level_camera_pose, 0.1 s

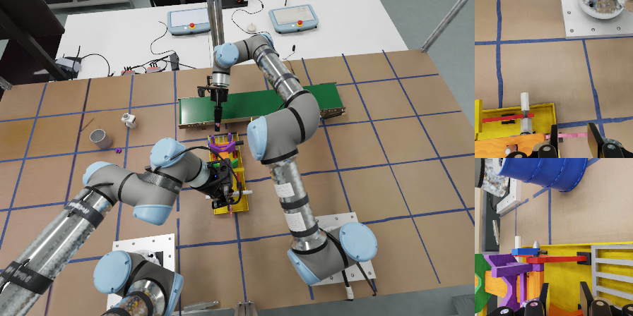R -107 891 556, -9 59 -80, -8 80 60, 32. L -40 770 220, 46 88 -8, 4 -11 -99, 31. Camera 1019, -2 91 42, 100 2 0
R473723389491559420492580560032 L490692305546588492504489401031

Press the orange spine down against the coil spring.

L491708291539592501509497400032
